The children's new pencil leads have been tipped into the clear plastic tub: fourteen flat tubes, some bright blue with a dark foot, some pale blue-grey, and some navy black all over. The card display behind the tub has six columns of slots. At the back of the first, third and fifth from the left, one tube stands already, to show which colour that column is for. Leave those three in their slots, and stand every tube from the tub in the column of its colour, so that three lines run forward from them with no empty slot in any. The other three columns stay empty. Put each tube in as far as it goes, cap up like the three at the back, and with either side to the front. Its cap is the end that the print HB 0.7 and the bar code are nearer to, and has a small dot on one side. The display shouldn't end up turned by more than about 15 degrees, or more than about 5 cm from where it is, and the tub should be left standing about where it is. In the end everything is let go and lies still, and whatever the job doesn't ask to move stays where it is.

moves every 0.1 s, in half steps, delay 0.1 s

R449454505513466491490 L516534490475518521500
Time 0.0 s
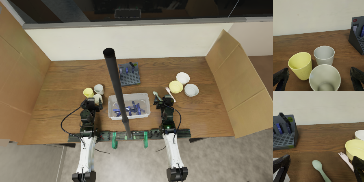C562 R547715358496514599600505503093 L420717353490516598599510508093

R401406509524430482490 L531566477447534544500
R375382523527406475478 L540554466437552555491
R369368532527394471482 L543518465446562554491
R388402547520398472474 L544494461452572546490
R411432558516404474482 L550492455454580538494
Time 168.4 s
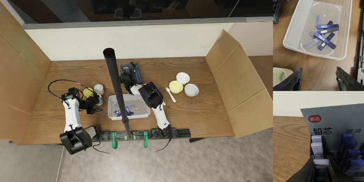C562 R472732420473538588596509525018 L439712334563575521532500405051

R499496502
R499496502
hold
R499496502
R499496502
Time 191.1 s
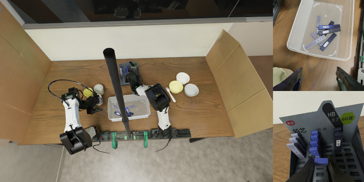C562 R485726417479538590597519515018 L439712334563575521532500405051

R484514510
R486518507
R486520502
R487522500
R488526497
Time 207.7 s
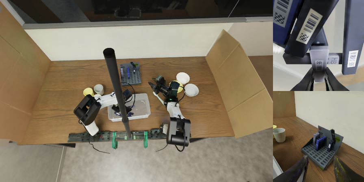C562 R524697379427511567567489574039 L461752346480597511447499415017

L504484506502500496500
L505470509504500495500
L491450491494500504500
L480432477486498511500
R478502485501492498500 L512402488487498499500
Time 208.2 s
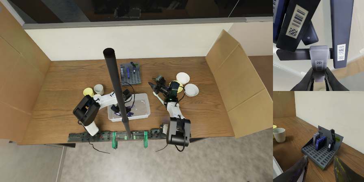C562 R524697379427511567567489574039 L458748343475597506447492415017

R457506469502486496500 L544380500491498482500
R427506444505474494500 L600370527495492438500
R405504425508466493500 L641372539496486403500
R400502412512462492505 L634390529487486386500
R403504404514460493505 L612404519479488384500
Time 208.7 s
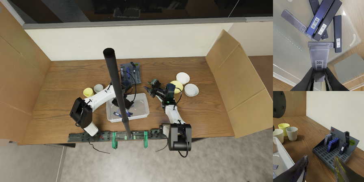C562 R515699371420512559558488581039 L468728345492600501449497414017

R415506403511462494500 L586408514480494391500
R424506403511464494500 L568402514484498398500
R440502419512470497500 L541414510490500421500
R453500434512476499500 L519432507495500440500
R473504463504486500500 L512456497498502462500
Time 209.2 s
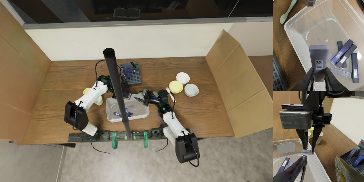C562 R497699349407510535532478592043 L482713352554584496466518408017

R486502483503492499500 L509472495498504475500
R492502494 L508480493499504484500
R494502495 L503482497501504487500
R494502495 L503486499501502489500
R494502495 L500486500502502490500
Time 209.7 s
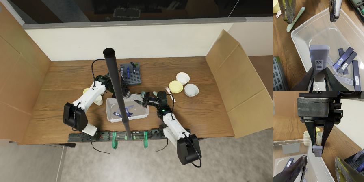C562 R495699347406510531529477593043 L483710352562578495467520408017

R494502495 L501488498502502492500
R496502498 L501492498
L502496501
hold
hold
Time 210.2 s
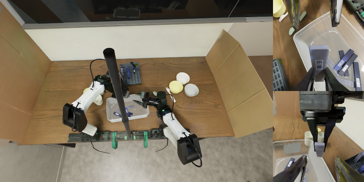C562 R495699346405510530527476593043 L483708352565576494467522408017

hold
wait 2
R489488515505508504500
R480480528512516508500
R470494526506514507500
R467516520492512503500
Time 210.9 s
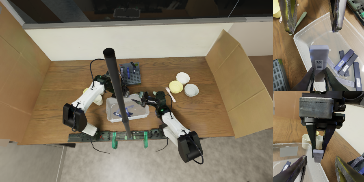C562 R492697347405506531528470591043 L483708352565575495467522408017

R470524513487508500500
R475518511489506499500
R484512510493504501500
R487506509493502501500
R492500507
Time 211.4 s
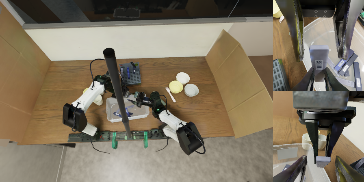C562 R485701348406509532529474592043 L483708352565575495467522408017

R496494505
R499488506
R499488506
R499488506
R499488506
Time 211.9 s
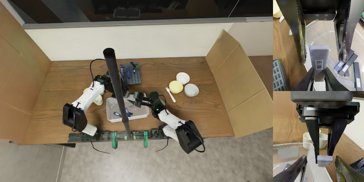C562 R485702348406510532529475593043 L483708352565575495467522408017

R500488504501502503491
R500488504501502503491
R498488504503502503482
R499488502503500503482
R499494502502500501482
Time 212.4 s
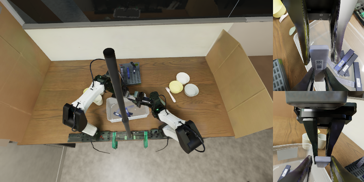C562 R485702349406509533530476592024 L483708352565575495467522408017

R498498499500498500486
R498498499500498500487
R498496499500498500492
R500496500500500500492
R500496500502500501492
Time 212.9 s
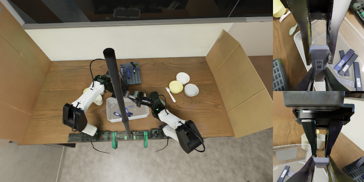C562 R485701349406509534531476592018 L483708352565575495467522408017

hold
hold
hold
L501500498500500500523
L501500498500500500523
L501500498500500500512
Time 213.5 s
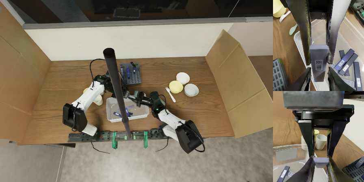C562 R485701349406509534531476592018 L483708352565576495467522408027

hold
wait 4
L486488491497502501500
L473478483493504501500
L444476487493494501500
L426470503499484497500
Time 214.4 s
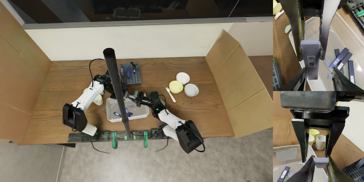C562 R485701349406508533530476592018 L480708350563577492468516407039

R504506548482524501490 L406478494497472497505
R506512596464550501490 L396486476495468496505
R500514639450566503490 L389500453489462495506
R497516659446576506490 L388510442485456493500
R498522667449580510490 L400516431485450491506
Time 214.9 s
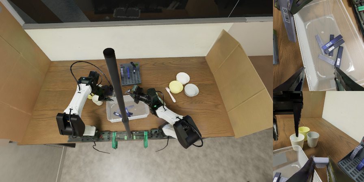C562 R483702362414515549548489587018 L457708347563578503493509401046

R500528666453584511490 L409520429487448490500
R503538656457584511490 L434520438492454490500
R505542646464584512490 L453518454497460492500
R507548631470580513490 L480508473502478492500
R508552621476578513490 L497500483501492494500
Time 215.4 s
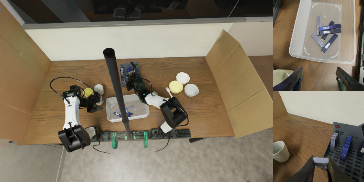C562 R479707392444529578583512555018 L439713336561577519530500405051

R506558606482570511490 L507496490501500494500
R503562594487564509490 L509496491501502494500
R492562580490548507490 L508496493501502494500
R481562569494534504490 L508496493
R482554553495522502490 L506496496
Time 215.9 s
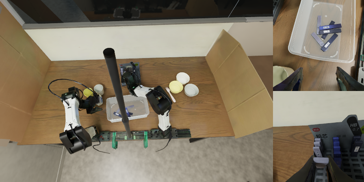C562 R476717413474535590596520520018 L438713335562576520532499405051

R488550541496514500490 L503498497
R491542524496508498490
R491538514496506498490
R492536507
R489536504
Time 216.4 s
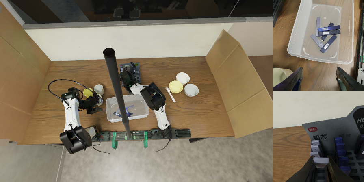C562 R473723419479536591597521514018 L439712334563575521532499405051

R487536499
R488538497
R491536496
R495536497
R499536497
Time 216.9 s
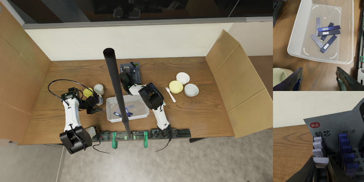C562 R471726418479535591597521514018 L439712334563575521532499405051

R498536495
R498534495
R499534493495502496490
R499534493495500496490
R499534493495500496490
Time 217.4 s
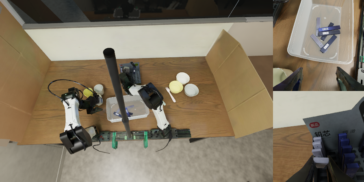C562 R471727419480534592597521513018 L439712334563575521532499405051

R499536493495500496490
R499536493494500495490
R499534493494500495490
R501524494
R504516495
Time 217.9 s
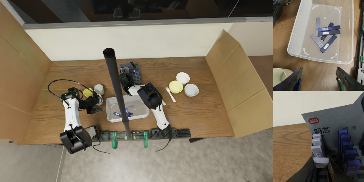C562 R470729418480535591597521513018 L439712334563575521532499405051

R503510497
R503510497
R503508497
R503508497
R503508497
R503508497
R503506499
R503506499
R503506499
R503506499
R503506499
R503506499
R503506499
R503506499
R503506499
R503506499
R503504499
R501500498
R501496498497500501490
R501494494
R501494487
R501494487
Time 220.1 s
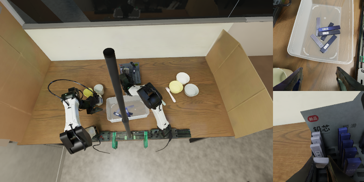C562 R471730418480536591597521513018 L439712334563575521532499405051

R500494491
R502490496503502497490
R506488501505504494490
R513486501505506489490
R516486503508508484490
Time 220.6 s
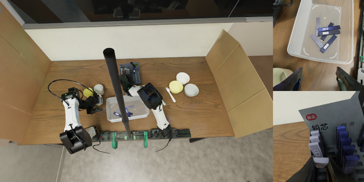C562 R471730417481536591597521512018 L439712334563575521532499405051

R516484503508506482490
R514486504507504481490
R507492503505500485490
R501498503502496490490
R501498503503498493490
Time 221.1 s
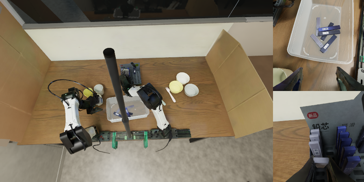C562 R472731416484537591598514512018 L439712334563575521532499405051

R502496505
R502496505
R502496505
R502494505
R502494505
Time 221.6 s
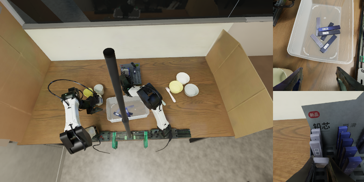C562 R472731416484537591598512513018 L439712334563575521532499405051

R502494505
R502494505
R502494505
R500494504
R500494504
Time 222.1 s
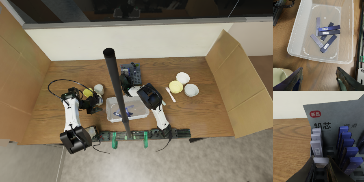C562 R472732416484537591599510513018 L439712334563575521532499405051

R501494503
R501494503
R501506503496502498490
R504520502491502496490
R499518506485500491490
R493516510481498489490
R492516512477498487490
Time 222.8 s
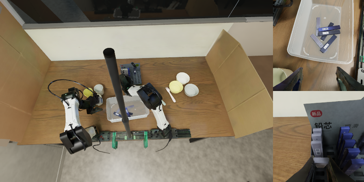C562 R471732417485541590599507513018 L439712334563575520532499405051

R491516515475500486490
R491514515478500490490
R490508517484502497490
R490498517492502503490
R491500514497502507490
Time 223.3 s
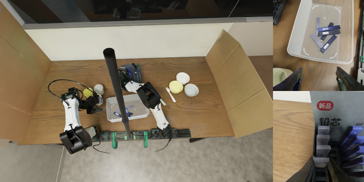C562 R470735418492556583599496513018 L439712334563575520532499405051

R494498513499502511490
R494498513499500511490
R494498513499500511490
R495498511499500511490
R495498511498500510490
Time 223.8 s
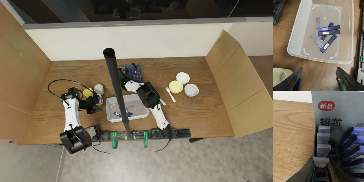C562 R470735418492556583599495513018 L439712334563575520532499405051

R495498511498500510490
R495498511498500510490
R494498508498500508490
R496498505499500506490
R497498503
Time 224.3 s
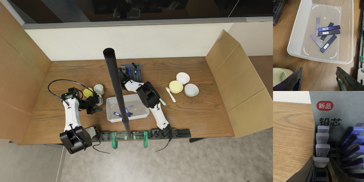C562 R470735420492555583599498512018 L439712334563575520532499405051

R496498500
R496498500
R497498501
R496496498
R498496499
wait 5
R491504500498496499490
R487512500498494499490
R479512502498492499490
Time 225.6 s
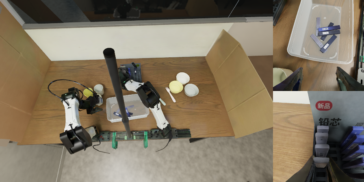C562 R470735420491556583599499511018 L439712334563575520532499405051

R478510501497490497490
R474510499497488497490
R472510498497486497490
R478504496499488497490
R483496494501490498490
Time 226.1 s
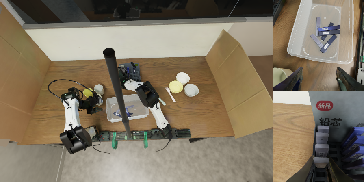C562 R467735422488555582599500514018 L439712334563575520532499405051

R485496493501492498516
R485498493500492500516
R488496492501494498512
R494492495
R497488497
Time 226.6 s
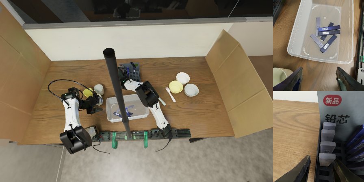C562 R465737421484557581598501518033 L439712334563575520532499405051

R499488497
R506480487501500494500
R513470477499502493500
R499440464500494500500
R483402455507488508500
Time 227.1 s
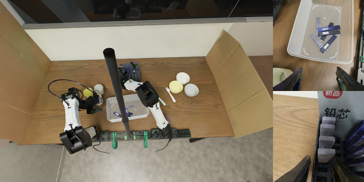C562 R466739419486560579598498519033 L439712334563575520532499405051

R503378466510480516500
R530376479510474520500
R562394489510468522500 L500512491476500518500
R589410497510468520500 L497524483452500537500
R601418487511464518500 L515518492444510558500
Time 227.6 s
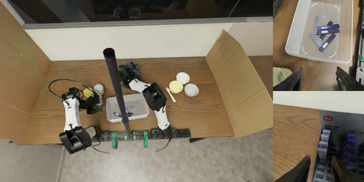C562 R471722416471554579595507531033 L440714333561578515530495405051

R595416471516460518500 L525508507450518574500
R593410453523454517500 L558504531478524580495
R592408439528452515500 L582504551502526580495
R593414418534450512500 L603528550518526561500
R591420403540448510500 L613550546525526540500
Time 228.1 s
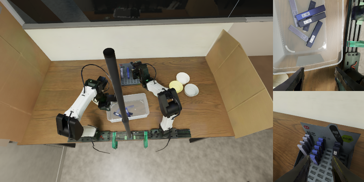C562 R496709413451541577586513549033 L455716334522596485507483402047

R586432381544446505500 L578578527520516524500
R580440365548446500500 L545590517513508515500
R569460356546454497500 L503598495502500514500
R562476357543460493500 L483602479493500515500
R548494381529474494500 L477584469491500514500
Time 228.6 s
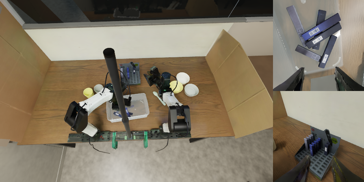C562 R518698393433517572573499568033 L468733338509599492497492400047

R538506408520484494500 L476566467490500513500
R516504441512490497500 L485538480493500510500
R503500464508492497500 L494520493499502506500
R497498479505494498500 L502510501
R500498485 L504508502
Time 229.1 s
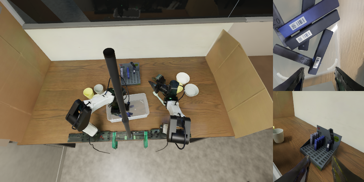C562 R524698381428511568567490573033 L464742333503599486499486401047

R502498486 L504506502
R502498486 L503506503
R501498489 L502506501
R501500494 L500504500
hold
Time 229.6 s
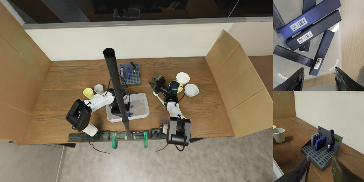C562 R524697379427511568567488574033 L464743333502599488498488401047

hold
hold
hold
L514512522518504491500
L526522543535510481500
L508522515526510486500
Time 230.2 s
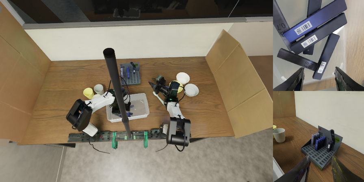C562 R525697379427510568567488574033 L466745336506600494497494400047

L485512480511510494500
L483508479505508498500
L494508493505506498500
L499506502505504498500
L498508499
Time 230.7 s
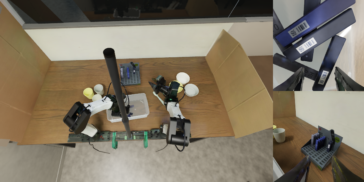C562 R525697379427511568567488574033 L465751334509600500494501400047

L493508497500504500500
L492508494497504501500
L495504496
L496502498
L496502498
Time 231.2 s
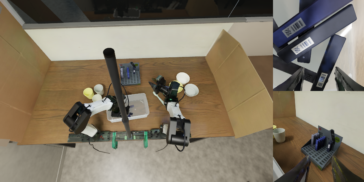C562 R525697379427511568567489574033 L464752334508600500494501400047

L496502498
L496502498
L496502498
L496502498497502501495
L497502497497502501495
L497502497497500501492
L500502496497500501492
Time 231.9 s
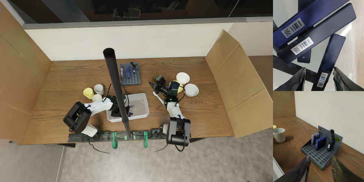C562 R525697379427511568567489574033 L464752334508600501492501400041

L500502496498498499492
L500502496498498499492
L500502496498498499492
L501502494496500498492
L501502494496500498492
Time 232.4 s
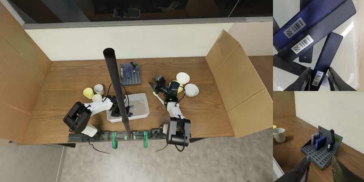C562 R525697379427511568567489574033 L464752334508600502491502400028

L501502494496500498492
L499502493496498500492
L499502493496498500492
L499502493496498498492
L501502494496498498495
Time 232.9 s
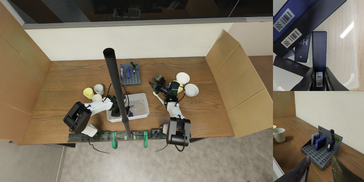C562 R525697379427511568567489574033 L464752334508600502491502400017

L499502493496500500495
L501502494497500501506
L501502494
L503486497499500497500
L506472501502498496500
